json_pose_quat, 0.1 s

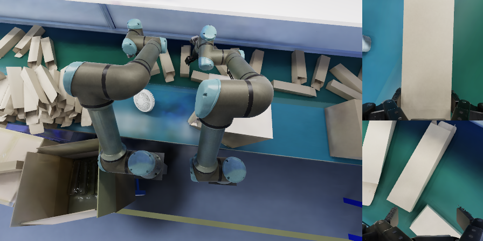R 692 -13 137, 27 15 -95, 49 -87 0, 88. L 637 327 87, -17 0 -98, 89 43 -16, 69. Camera -40 34 972, 34 2 -94, 7 -100 1
{"right": {"position": [0.692, -0.013, 0.137], "rotation": [0.040, -0.956, -0.248, -0.150], "gripper": 0.088}, "left": {"position": [0.637, 0.327, 0.087], "rotation": [0.074, -0.534, -0.841, 0.046], "gripper": 0.069}}

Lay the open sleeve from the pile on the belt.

{"right": {"position": [0.692, -0.013, 0.136]}, "left": {"position": [0.601, 0.294, 0.085], "rotation": [0.080, -0.653, -0.752, 0.035]}}
